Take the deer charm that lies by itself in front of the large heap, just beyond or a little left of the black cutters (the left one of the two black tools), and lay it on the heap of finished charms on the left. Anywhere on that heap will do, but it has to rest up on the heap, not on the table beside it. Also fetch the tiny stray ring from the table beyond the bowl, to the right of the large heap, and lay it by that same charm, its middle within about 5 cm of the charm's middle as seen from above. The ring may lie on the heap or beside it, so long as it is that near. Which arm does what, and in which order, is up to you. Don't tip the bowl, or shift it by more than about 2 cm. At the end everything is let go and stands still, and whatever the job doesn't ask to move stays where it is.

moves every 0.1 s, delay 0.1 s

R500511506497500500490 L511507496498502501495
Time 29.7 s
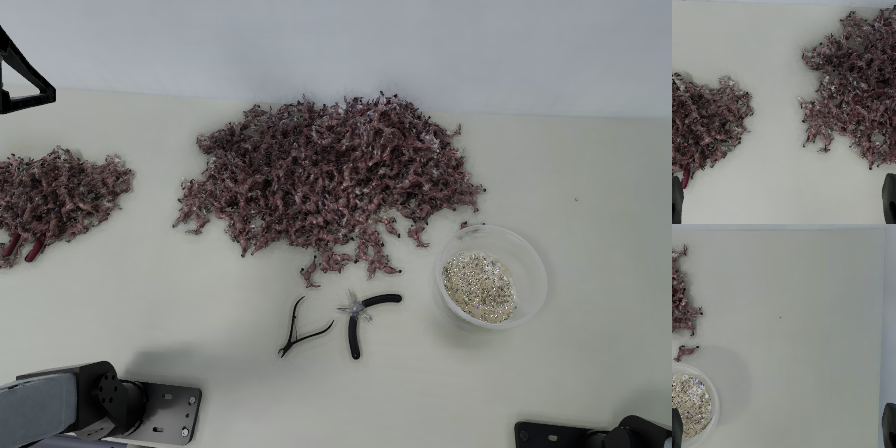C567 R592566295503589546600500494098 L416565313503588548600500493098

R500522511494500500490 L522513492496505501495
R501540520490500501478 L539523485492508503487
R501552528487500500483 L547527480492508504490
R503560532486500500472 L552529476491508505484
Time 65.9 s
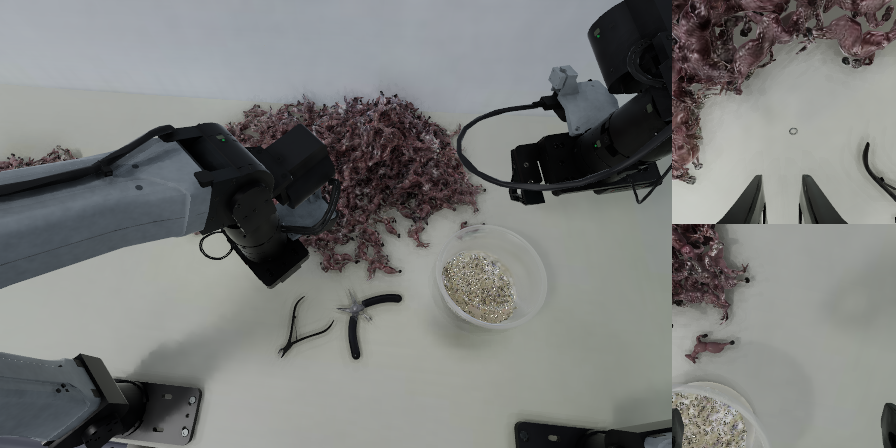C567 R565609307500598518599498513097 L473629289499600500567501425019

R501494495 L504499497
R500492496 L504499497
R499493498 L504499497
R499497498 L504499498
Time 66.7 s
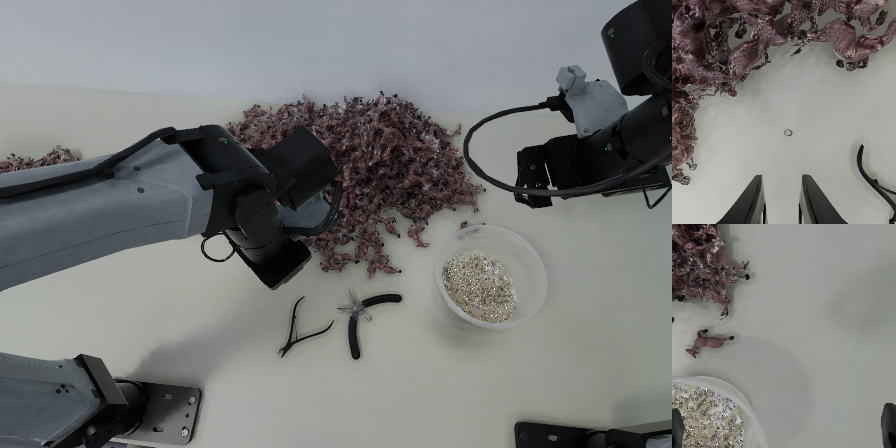C567 R565607306498598520599499515097 L474629288499600500568501426019

hold
hold
L505506501
L508512503
L507513503
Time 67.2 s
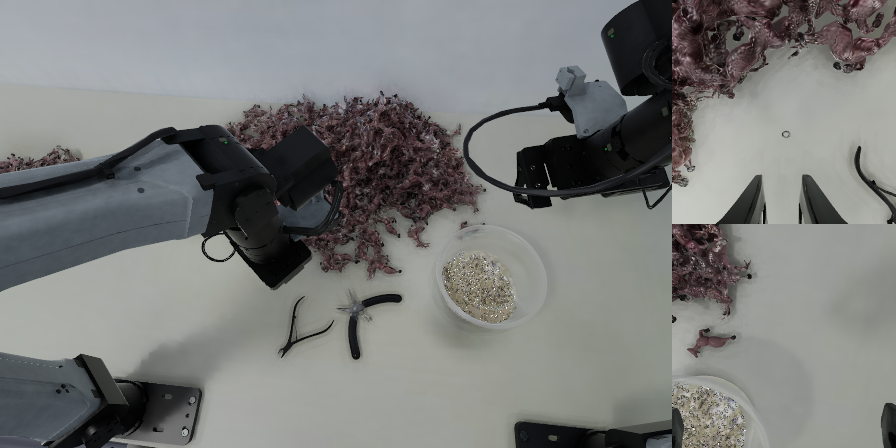C567 R565607306498598520599499515097 L475630288500600500567500426019

L505515502500500499500
L504514502
L503513502
L504513502
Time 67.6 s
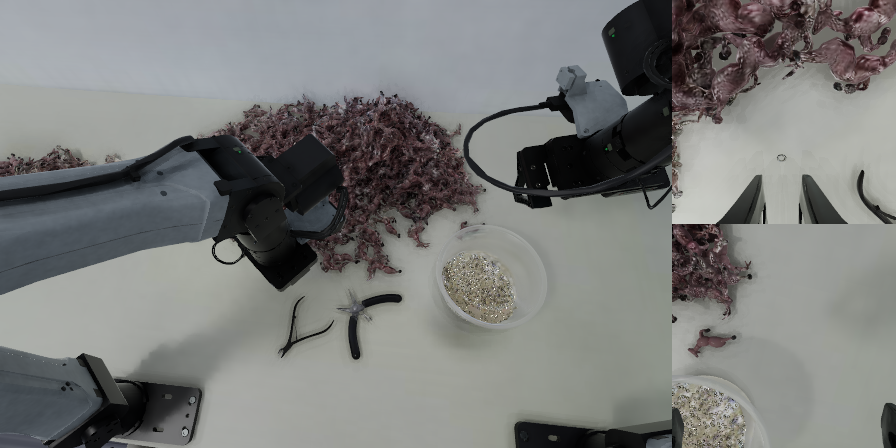C567 R565607306498598520599499515097 L476634289501600500567500426019

L503512502
L502511501
L501511501
L501510501
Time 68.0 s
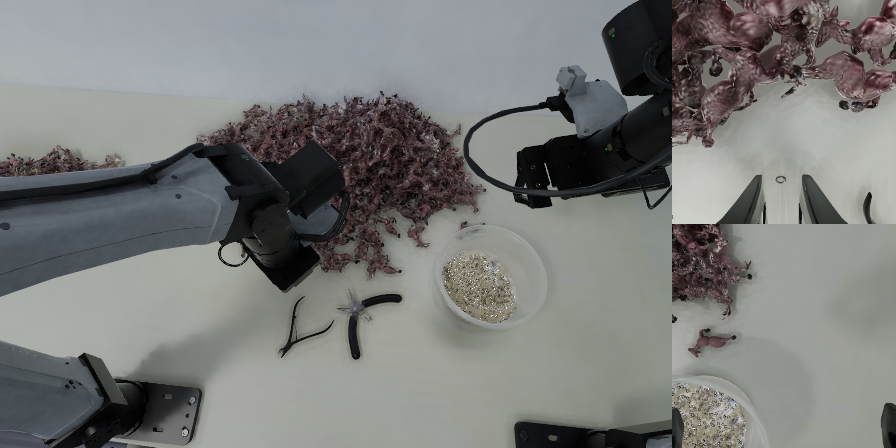C567 R565607306498598520599499515097 L476637289501600501567500426019

L501508501
L500505500
L500503500
L500503500
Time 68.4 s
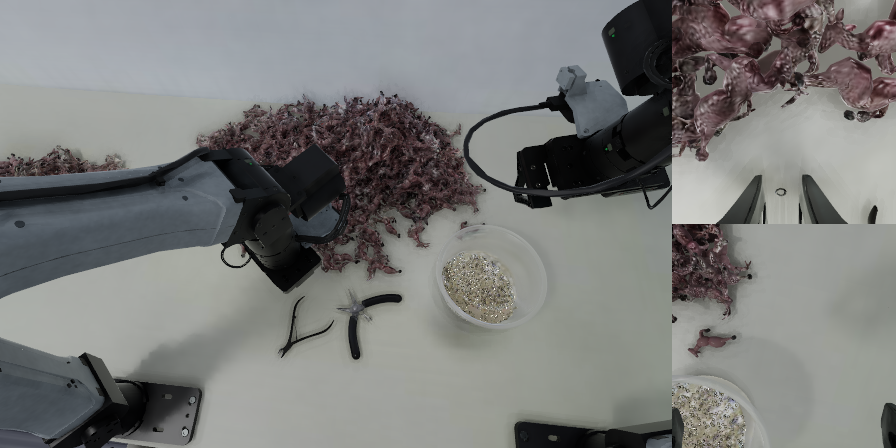C567 R565607306498598520599499515097 L476638289501600501567500426019

L500503500
L500503500
L500503500
L500503500
L499503500
L499503499
L499503499
L499503499
L499503499
L499504499
L498505498
L498505499500500501495
L498505499499500501495
L499505498499500501493
L499505498499500501494
L498505498499500501495
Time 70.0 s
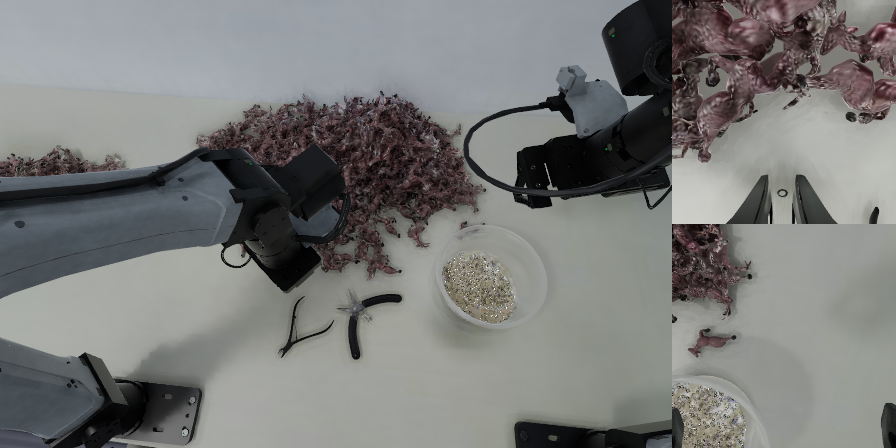C567 R565607306498598520599499515097 L476638290501600501568500426010

L498505497499501502495
L498505497499501502495
L498505497
L498505497
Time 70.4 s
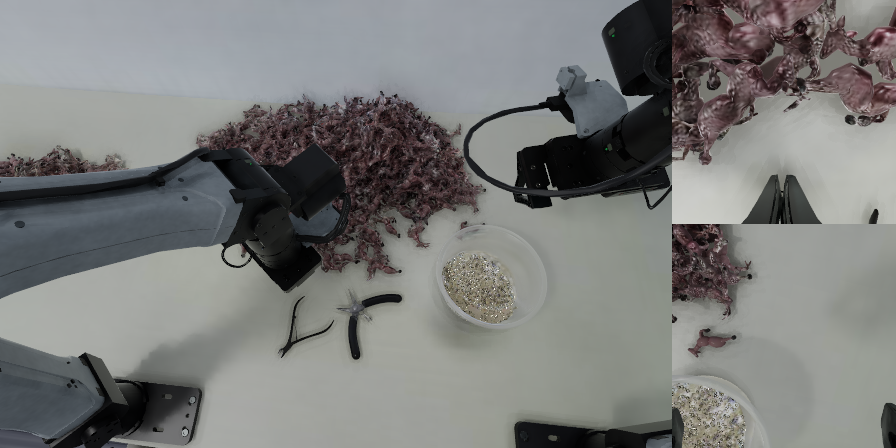C567 R565607306498598520599499515097 L477638290502600502568500426004

L498505497
L497496497499500502506
L498487497
L498472498
L498457498
L500443501
L499435500
L496455497
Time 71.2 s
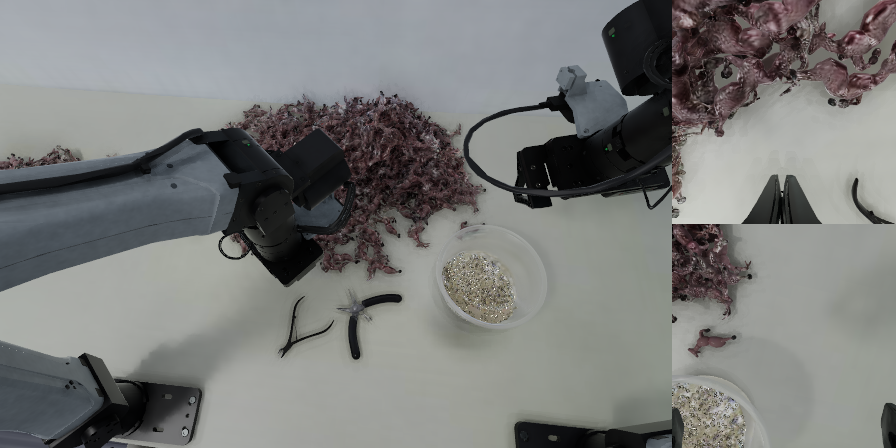C567 R565607306498598520599499515097 L478628291501600501567500426004

L492478494
L490491492
L492493494
L493492495
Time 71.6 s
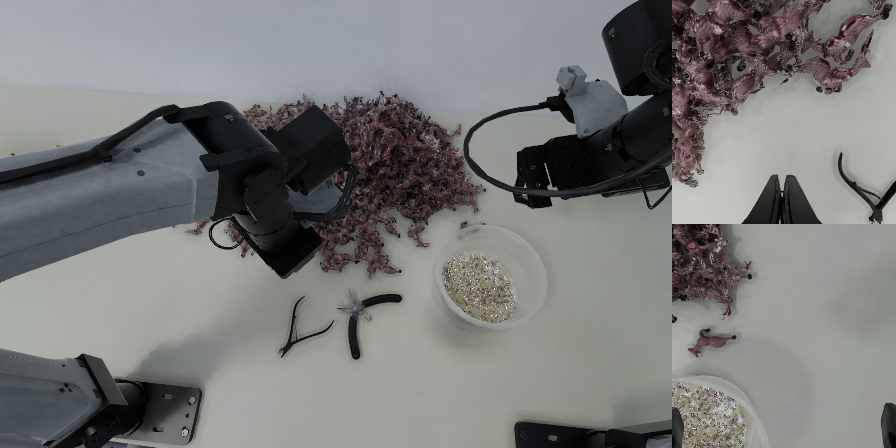C567 R565607306498598520599499515097 L478624290502600501567500426004

L493492495
L493492495
L493492495
L493492495
L493492495
L493492495
L494492496
L496493498
L498494499
